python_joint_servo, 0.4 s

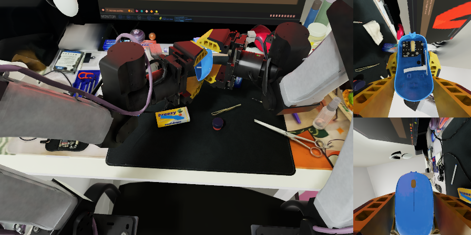R joints 11 109 38 71 -63 100, 359 -2 168, 29 96 0, -15 5 -99, 59. L joints -26 80 21 50 21 -90, 313 0 176, 67 -73 -14, 14 -6 99, 63. Camera -81 3 544, 57 8 -81, 8 -100 -4
right.servo_j([0.186, 1.901, 0.668, 1.245, -1.091, 1.738])
right.gripper.move(0.059)
left.servo_j([-0.456, 1.397, 0.369, 0.879, 0.366, -1.579])
left.gripper.move(0.063)

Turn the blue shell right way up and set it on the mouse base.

right.servo_j([0.185, 1.901, 0.668, 1.246, -1.092, 1.738])
right.gripper.move(0.052)
left.gripper.move(0.056)
